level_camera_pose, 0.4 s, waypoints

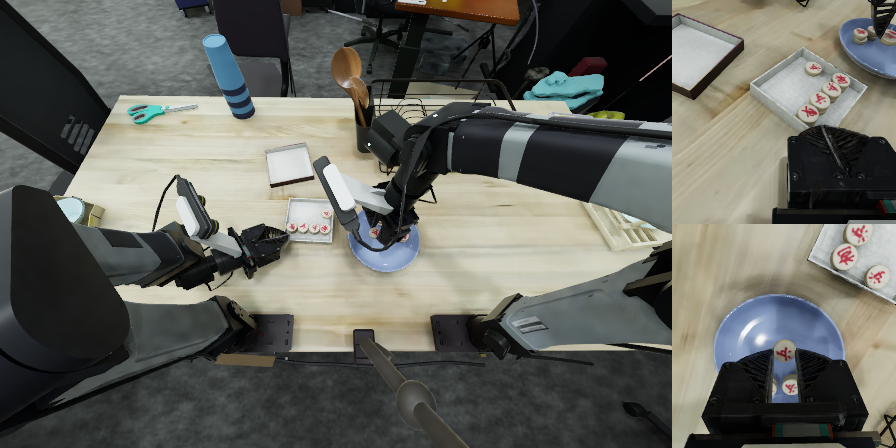R 95 468 189, -21 97 -15, -40 6 92, 24. L -115 494 185, 77 37 52, 60 -13 -79, 0. Camera 525, 1 92 40, 100 -2 0
R524617297479597485460506592024 L471624296577537552560487421000

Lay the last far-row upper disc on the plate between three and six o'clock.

R539619289484597481429502570016 L471625296576539551560486421000
